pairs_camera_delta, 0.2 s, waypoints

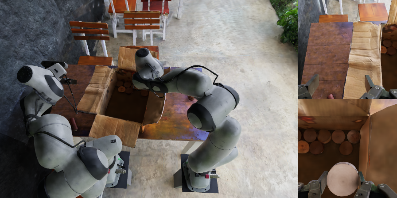R -36 -107 1219, 0 38 92, 98 16 -7, 59. L -481 -99 1031, 3 -1 100, 100 6 -3, 87. Camera 1242, 0 -49 -87

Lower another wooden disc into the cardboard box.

R: position x=-30 y=+11 z=+40 rotation rx=+1.0 ry=+1.8 rz=+1.1 grip=-20 | L: position x=+0 y=-1 z=+0 rotation rx=+0.0 ry=-0.3 rz=-0.1 grip=+1
